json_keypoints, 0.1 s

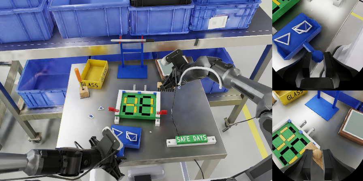R 379 -131 138, 54 37 -76, 58 -81 1, 18. L 137 62 37, 39 -50 -77, -83 -56 -6, 24. Camera -196 19 736, 67 -4 -75, -7 -100 -2
{"right": {"points": [314.4, -176.2, 229.3, 367.6, -116.0, 138.1, 389.8, -146.8, 138.6]}, "left": {"points": [90.4, 121.3, 130.1, 119.2, 49.4, 35.8, 155.4, 74.0, 38.4]}}

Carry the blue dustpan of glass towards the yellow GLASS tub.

{"right": {"points": [314.6, -176.2, 229.4, 373.0, -123.4, 138.4, 384.7, -139.6, 138.7]}, "left": {"points": [98.8, 155.3, 126.0, 134.1, 91.4, 30.2, 151.0, 102.0, 31.4]}}
